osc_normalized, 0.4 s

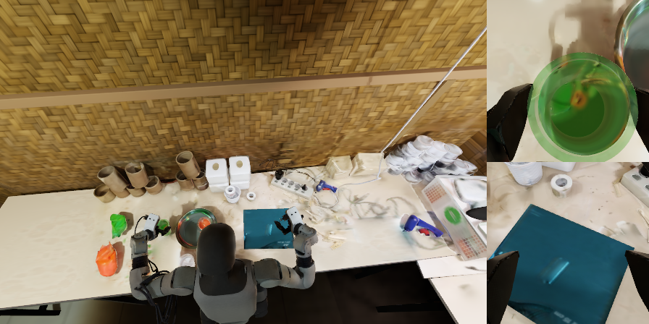R 236 -264 193, 70 37 -61, 42 -90 -7, 82. L 278 331 102, 64 -28 -72, -39 -92 1, 72. Camera -115 -58 1088, 61 -4 -79, -7 -100 -1

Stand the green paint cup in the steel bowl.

[0.000, 0.000, 0.000, 0.000, 0.000, 0.000, -1.00, 0.039, -0.171, 0.181, -0.009, -0.015, -0.393, -0.28]
